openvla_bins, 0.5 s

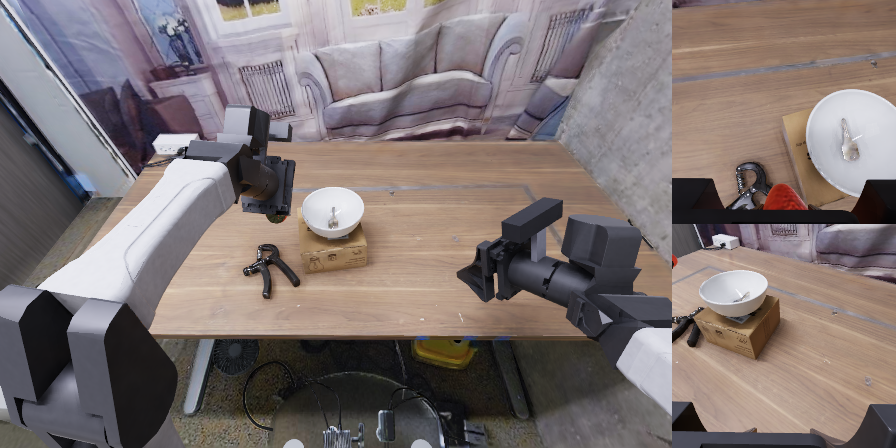R 243 83 561, -47 -24 85, 85 -39 36, 47. L -119 -24 630, 12 2 99, 99 9 -12, 36. Camera 645, -2 -68 -73

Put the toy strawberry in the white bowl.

128 128 128 128 128 128 160 179 106 151 131 131 131 88
